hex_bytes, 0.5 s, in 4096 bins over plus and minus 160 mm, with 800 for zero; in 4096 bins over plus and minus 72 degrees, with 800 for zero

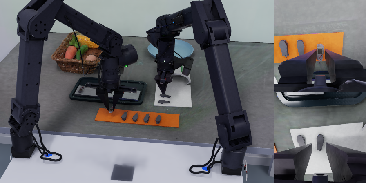R 93 725 1180, -1 100 -2, 20 2 98, 26. L -90 722 1057, -1 100 -2, -98 -1 20, 13. Camera 761, 0 53 85, 100 0 0

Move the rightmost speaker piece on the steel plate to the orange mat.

8097FB8168098017F5B058047F08DC8077FE801B07
